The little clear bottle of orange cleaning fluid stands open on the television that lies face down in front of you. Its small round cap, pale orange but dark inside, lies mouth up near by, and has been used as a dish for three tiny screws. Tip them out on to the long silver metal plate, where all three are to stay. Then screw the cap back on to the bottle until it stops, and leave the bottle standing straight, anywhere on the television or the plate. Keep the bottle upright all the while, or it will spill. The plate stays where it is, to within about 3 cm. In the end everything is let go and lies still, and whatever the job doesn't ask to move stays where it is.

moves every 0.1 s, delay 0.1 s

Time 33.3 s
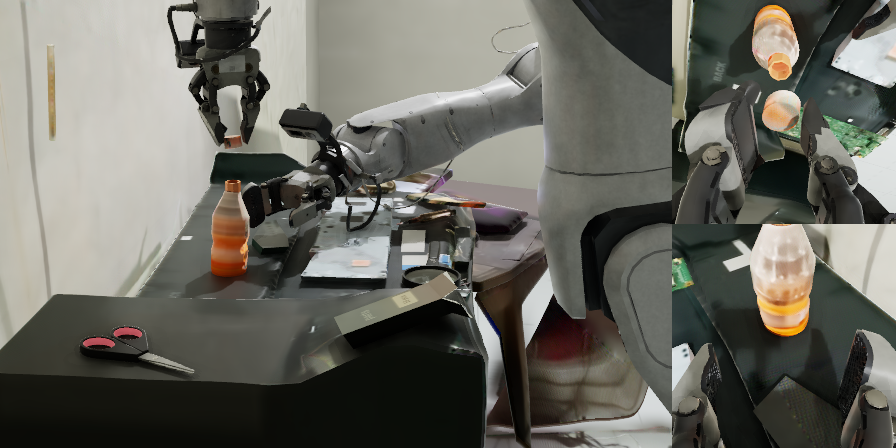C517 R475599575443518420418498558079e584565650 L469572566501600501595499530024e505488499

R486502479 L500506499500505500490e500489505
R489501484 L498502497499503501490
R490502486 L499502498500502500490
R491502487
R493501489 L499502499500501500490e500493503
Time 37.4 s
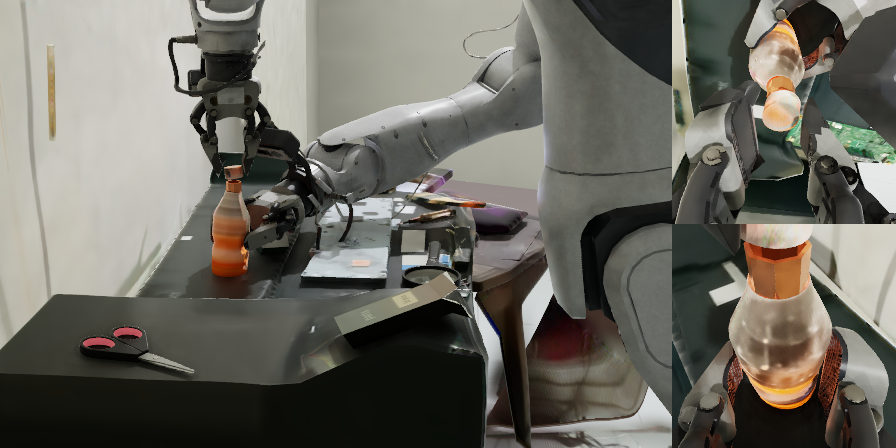C517 R465602561443518420418498558052e572565639 L470582565501600501598499518024e505485503

L500507500
L501508499
L501507499
L501506499
L501505500
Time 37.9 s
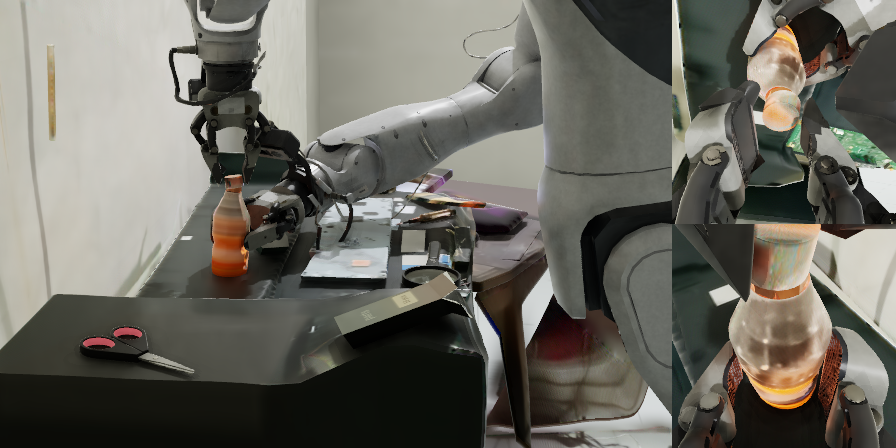C517 R465602561443518420418498558052e572565639 L469584565501600501598499518024e504486504

L501505500
L501505500
L500500500
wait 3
L500502500500505500490
L500503500500511500490
L500503500500515500490
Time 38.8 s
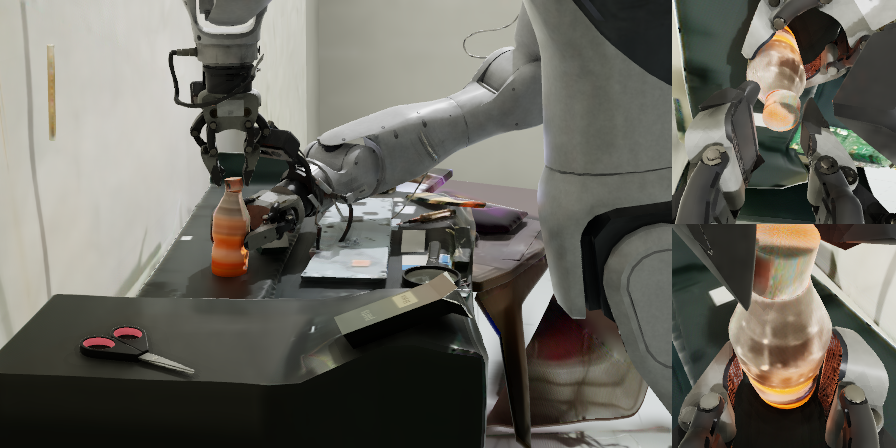C517 R465602561443518420418498558052e572565639 L469585565501600500599499510024e504487504

L500503500500517500490
L500503500500520500490
L500502499500522500490
L499501499500532501490
L499501499500541501490e500508496
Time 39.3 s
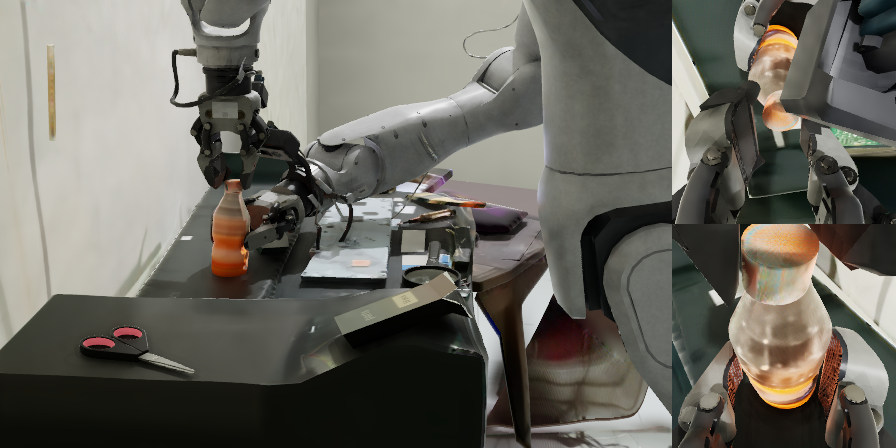C517 R465602561443518420418498558052e572565639 L469586564501600500596499474024e504486505

L500501499500544500490e500505498
L500501500500543500490
L499501499500543500490
L500501498499549500490e503468525
R502500498 L500501496498546500490e504473524
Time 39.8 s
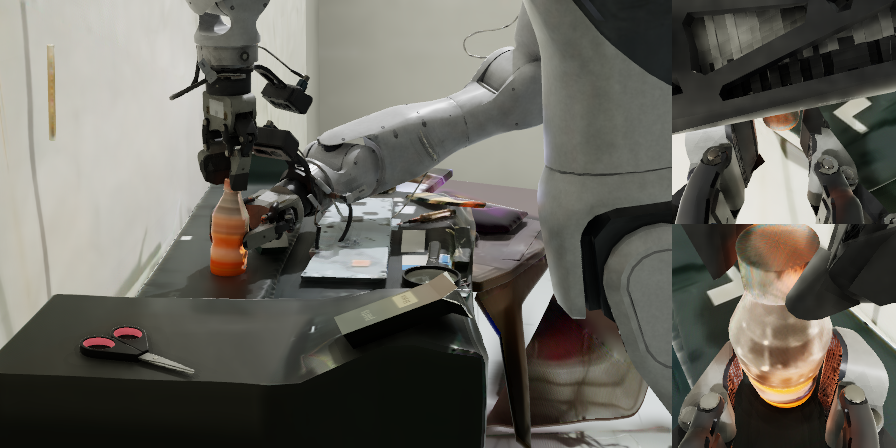C517 R465602562442518420419498558052e572565639 L468586565501600501552501414024e505481509

R502500498 L501501496498542500490e505476523
R502500498 L501500495497534500490e505481521
R502499498 L500500500500500500490
L500500500500500500490
L500500500500507500490
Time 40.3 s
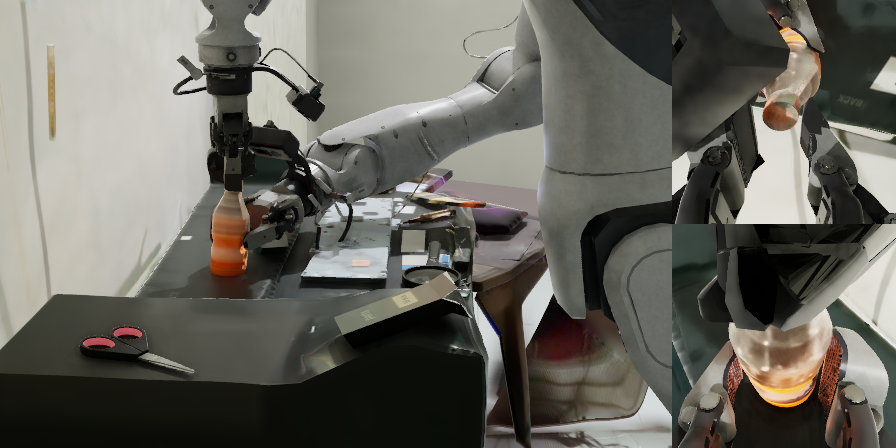C517 R465602561443518420418498558052e572565639 L468586565501600501517500402024e506474515

L501499499500505500490
hold
hold
hold
hold
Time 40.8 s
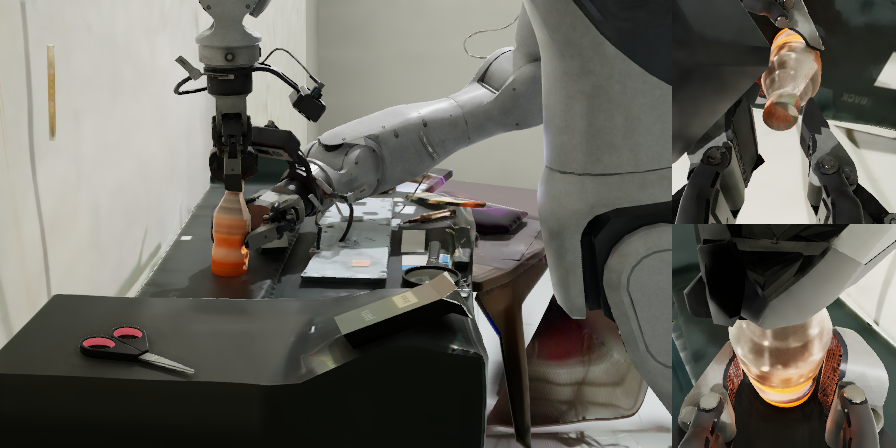C517 R466602561443518420418498558052e572565639 L468585565501600500513500401024e506473515

L499499501500509501490
L499499501500518501490
L499499500499512501490
L499500500499503500490
hold
hold
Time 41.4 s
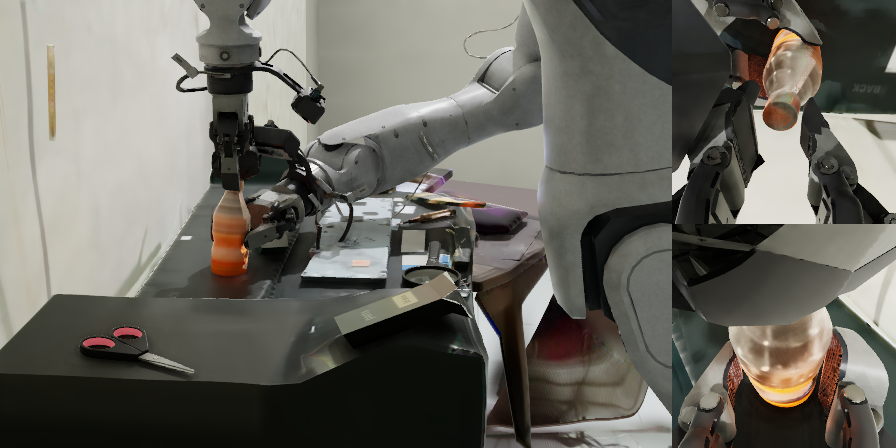C517 R465602561443517420418498558052e572565639 L468585565501600500498500400024e506472517

hold
hold
R500501500500500500533 L499500500500500501516
R500501500500500500533 L500500500500500501516
R499500500500500500526 L501500500500500500513
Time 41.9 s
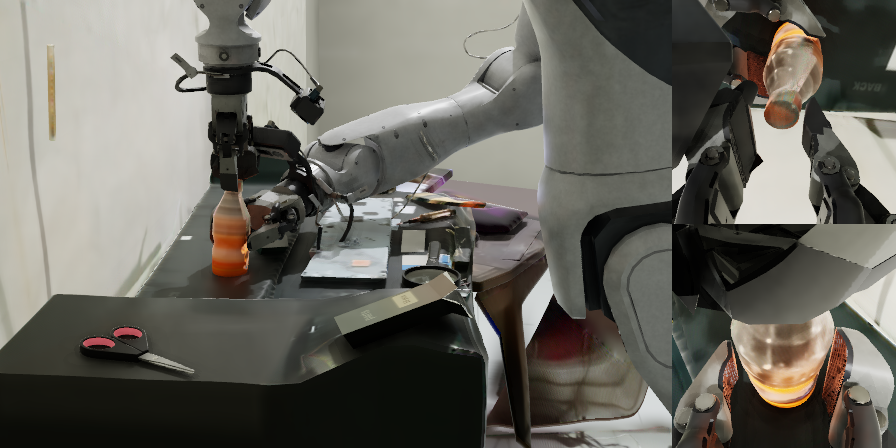C517 R466602561443518420418498557077e572565639 L468585565500600500498500400036e506472517

R498499501500500500508
hold
hold
hold
R503498505
R506496509
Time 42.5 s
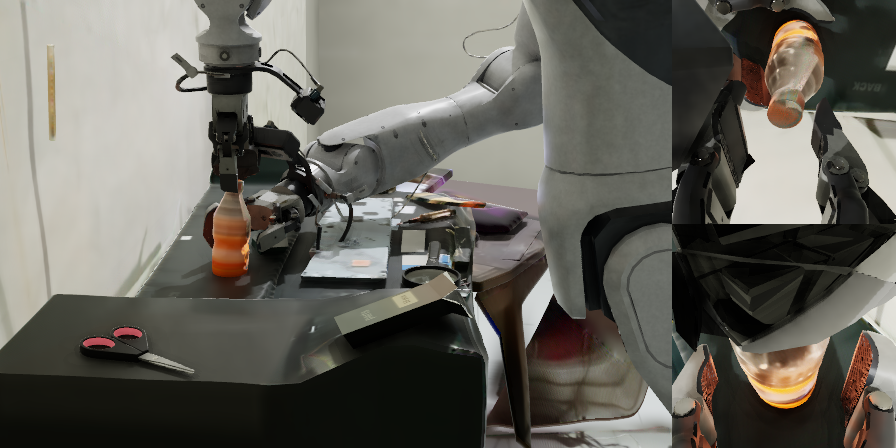C517 R466602561443518419418498557084e572565640 L468585565500600500498500400039e506472517

R513493519 L501494500
R517491526 L500488500
R514494522 L500489501
R512496518 L500485501
R512495516 L501482500
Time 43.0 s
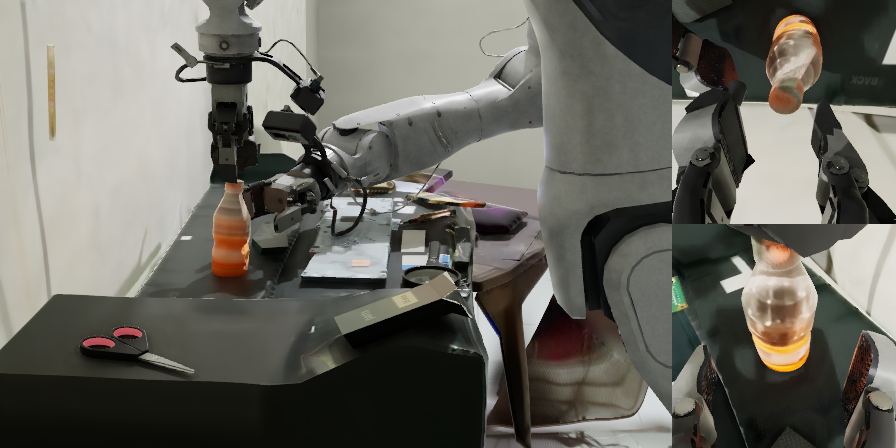C517 R472597570443517419418498557084e580565646 L468581565501600499498499400039e507469516

R511495516 L499481501e506483503
R509496513 L500485500e506485504
R507497510 L500488498
R505499508 L500492499
R504499506 L500494500
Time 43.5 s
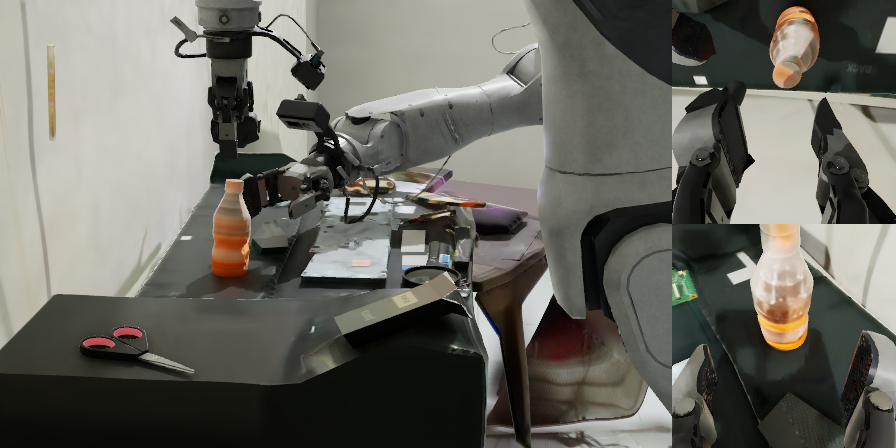C517 R476595575443517420418498557084e585565650 L468574565500600500498500400039e509463517

R504499506 L500494499
R504498506 L500493499
R504499506 L500492499
R504499505 L500493500
R503500504 L500496500e503494505
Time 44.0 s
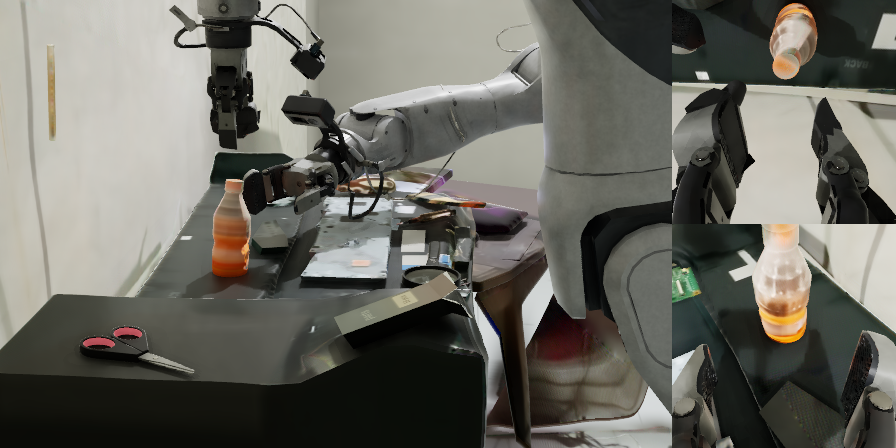C517 R477594577443517420418498557084e586565652 L468571565500600500498500400039e510462516

R501500502 Le502496505
hold
hold
hold
hold
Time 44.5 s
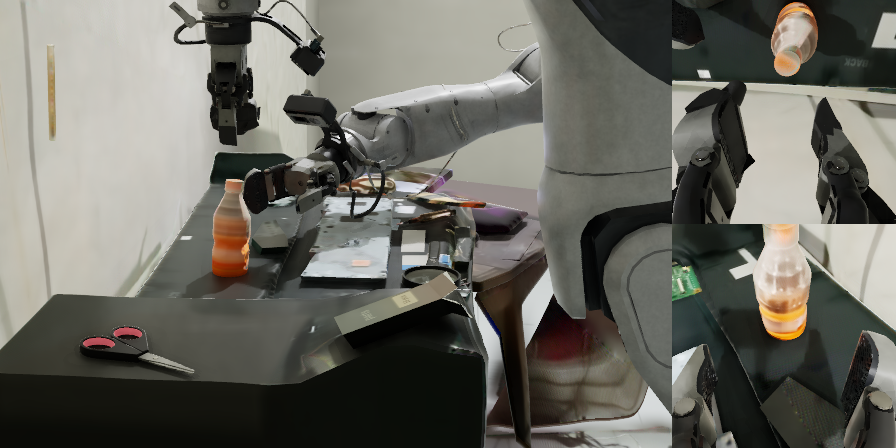C517 R477594578443518420418498557084e587565652 L468570565500600500498500400039e511460517

hold
hold
hold
hold
hold
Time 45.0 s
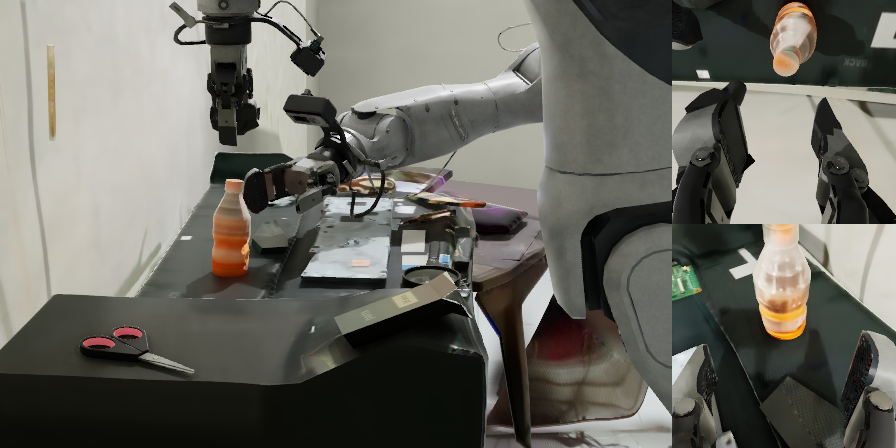C517 R477594578443518420418498557084e587565652 L468570565500600500498500400039e511460517

hold
hold
hold
hold
